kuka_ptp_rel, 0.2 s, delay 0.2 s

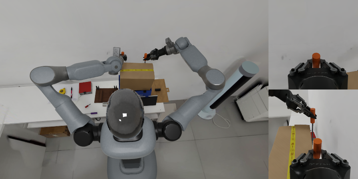R joints -132 -43 89 70 79 -7 -67, 579 -136 470, 10 84 -53, 99 -12 0, 21. L joints 118 55 -95 -111 -150 9 -58, 592 27 505, 80 -15 -57, -19 -98 0, 22. Camera -182 -24 1323, 49 -2 -87, -4 -100 0

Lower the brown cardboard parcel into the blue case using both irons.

R: PTP_REL {A1 -0.21, A2 -0.03, A3 -0.02, A4 0.01, A5 -0.02, A6 0.20, A7 0.14}
R: GRIP(0.0)
L: PTP_REL {A1 0.26, A2 -0.20, A3 0.07, A4 -0.26, A5 0.33, A6 -0.25, A7 0.11}
L: GRIP(0.0)
